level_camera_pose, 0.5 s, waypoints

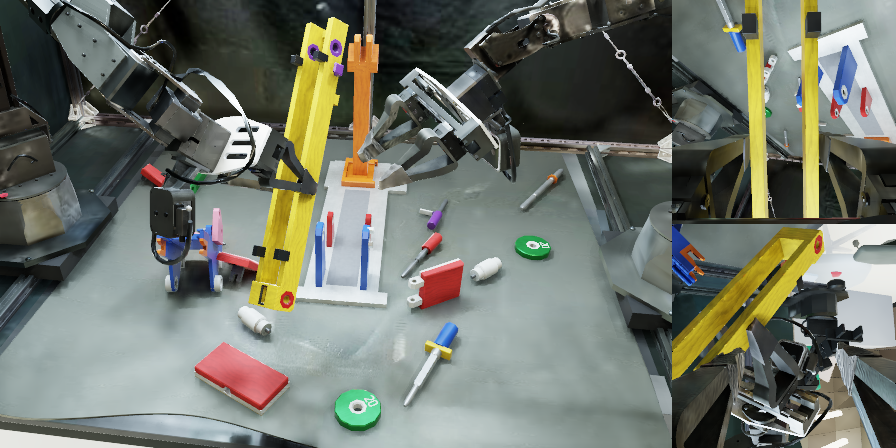R 44 341 614, -74 63 -24, 31 1 -95, 50. L -49 379 634, 63 72 28, -68 34 66, 47. Camera 587, 0 56 83, 100 0 0
R511585403426563476531501405050 L488595409563572528432534566047

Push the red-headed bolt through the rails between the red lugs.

R520602430451585480555512417035 L472591425537592516417540461004
